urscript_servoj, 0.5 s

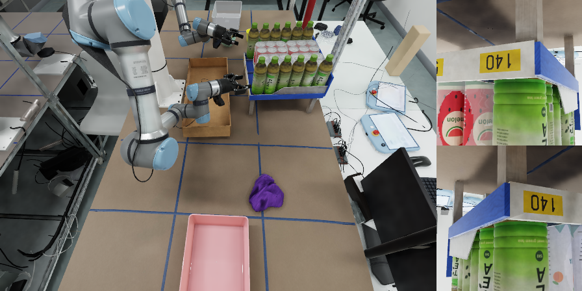R joints 22 -75 97 -6 50 209, 515 -177 252, 87 47 -16, -48 88 0, 82. L joints -17 -101 -100 -174 -39 -210, 488 221 249, 92 -36 -16, 37 93 0, 83. Camera 436 -1129 1015, -5 58 -81, 100 5 -3
servoj([0.3826, -1.3158, 1.6892, -0.0980, 0.8751, 3.6407]) # right
rq_move(16) # right
servoj([-0.2999, -1.7695, -1.7419, -3.0374, -0.6734, -3.6710]) # left
rq_move(14) # left

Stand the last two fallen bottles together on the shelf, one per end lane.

servoj([0.3757, -1.3255, 1.6991, -0.0956, 0.8684, 3.6382]) # right
rq_move(14) # right
servoj([-0.2927, -1.7600, -1.7539, -3.0390, -0.6644, -3.6679]) # left
rq_move(15) # left
